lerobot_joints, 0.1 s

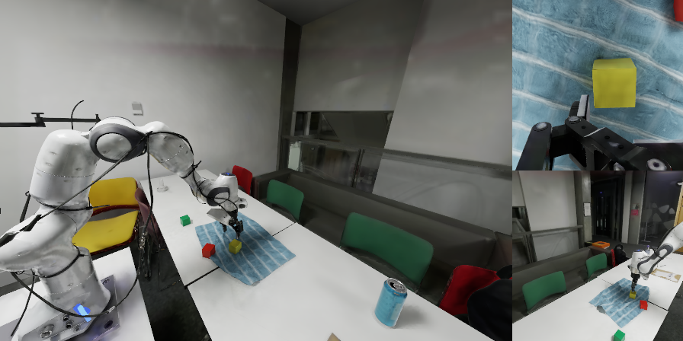R joints -24 24 17 -123 -14 146 -10, 572 -74 102, 2 -2 -100, -24 97 -2, 88. Camera 158 -706 708, 64 70 -31, 74 -67 3
{"j1.pos": -24.4, "j2.pos": 23.8, "j3.pos": 17.1, "j4.pos": -122.5, "j5.pos": -14.0, "j6.pos": 146.2, "j7.pos": -10.3, "grip.pos": 100}

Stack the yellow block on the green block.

{"j1.pos": -26.4, "j2.pos": 24.7, "j3.pos": 18.0, "j4.pos": -121.0, "j5.pos": -12.1, "j6.pos": 144.0, "j7.pos": -14.2, "grip.pos": 100}
